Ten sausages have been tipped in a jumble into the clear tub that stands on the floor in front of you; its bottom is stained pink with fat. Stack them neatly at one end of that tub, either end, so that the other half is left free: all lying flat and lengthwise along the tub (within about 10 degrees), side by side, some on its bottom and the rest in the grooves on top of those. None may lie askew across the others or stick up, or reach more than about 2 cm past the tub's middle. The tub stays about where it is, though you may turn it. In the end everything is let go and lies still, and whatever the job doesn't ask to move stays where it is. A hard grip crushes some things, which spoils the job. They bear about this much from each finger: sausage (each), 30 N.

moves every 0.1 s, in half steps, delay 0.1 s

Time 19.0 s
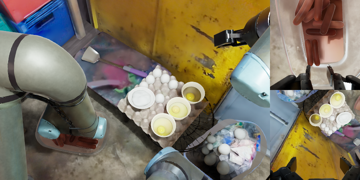C562 R564633353498588547400502493087 L443779342513598487530508595036

L497504503498504500500
L487514511497508495500
L472526522494516490500
L456536529493522484500
L445542533493528478500
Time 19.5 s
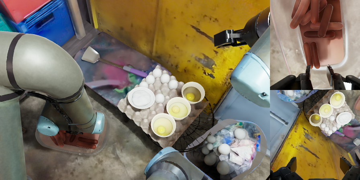C562 R564633353498588547400502493087 L439783345517597483539510592036

L437544533496528474500
L435542532498526473500
L437538527499522475500
L446530521501518480500
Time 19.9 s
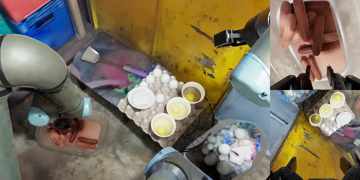C562 R564633353498588547400502493087 L428791351529593477555504583036

L465520510501512486500
L485508505501506494500
L496502501
hold
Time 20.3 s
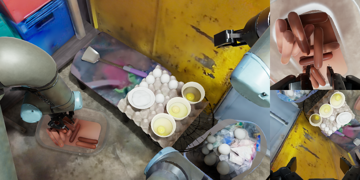C562 R564633353498588547400502493087 L423793352533591475559500580036

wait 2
L497512503
L495522503
L495524503
L500524498
L507526495
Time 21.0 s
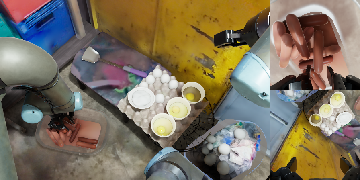C562 R564633353498588547400502493087 L423797352533591476559500580036

L510530492
L512528492
L508520492
L508514494
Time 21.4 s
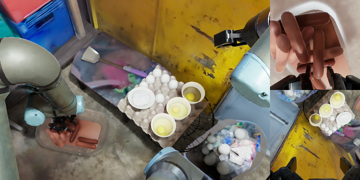C562 R564633353498588547400502493087 L425802351533591476559500580036

L503506497500500500484
L502504498500500500484
L500500498500500500485
hold
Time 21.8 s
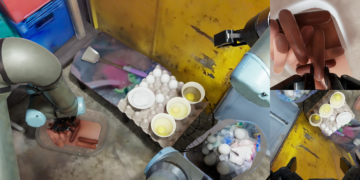C562 R564633353498588547400502493087 L425802351533591476559500580021

L500492498
L500484498
L500462500
L500444502
